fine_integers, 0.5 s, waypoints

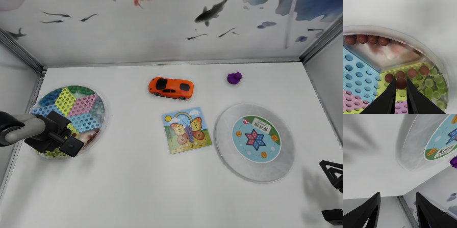R 377 -460 86, 69 7 -72, 39 80 46, 44. L 478 318 54, 1 0 -100, -87 49 -1, 13. Camera 350 -4 551, 39 -2 -92, -1 -100 1
37695,-45996,8559,7233,22935,3902,4362,47792,31806,5431,-15796,27067,-89,1274

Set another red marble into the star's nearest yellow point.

37666,-45984,8530,7243,22940,3901,4524,47865,33206,5582,-18080,25637,-23,904
